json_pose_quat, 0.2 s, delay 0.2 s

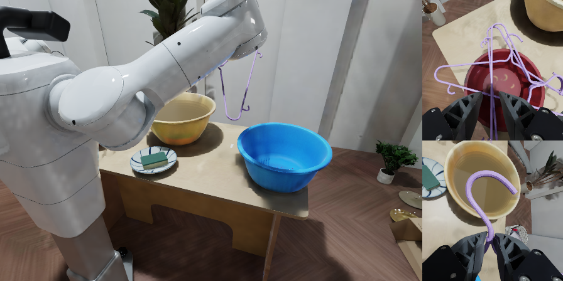R 589 -176 421, 39 39 -83, 89 7 45, 14. L 474 508 230, 37 -20 -91, -48 -88 0, 23. Camera -286 -516 637, 79 33 -51, 38 -92 0
{"right": {"position": [0.589, -0.176, 0.421], "rotation": [0.025, 0.620, 0.730, 0.287], "gripper": 0.014}, "left": {"position": [0.474, 0.508, 0.230], "rotation": [0.054, 0.946, -0.242, 0.207], "gripper": 0.023}}

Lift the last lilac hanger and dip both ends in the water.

{"right": {"position": [0.592, -0.167, 0.430], "rotation": [0.025, 0.618, 0.727, 0.296], "gripper": 0.000}, "left": {"gripper": 0.024}}
